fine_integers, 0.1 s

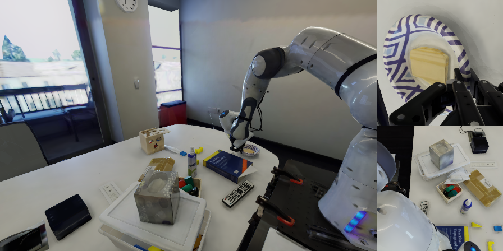R 471 -426 31, -23 -43 -87, 41 77 -49, 13. Camera 148 523 591, 60 -71 -36, -77 -64 -2
47091,-42588,3125,-7106,-28345,7476,1314

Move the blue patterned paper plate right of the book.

47091,-42588,3125,-7106,-28345,7476,3016
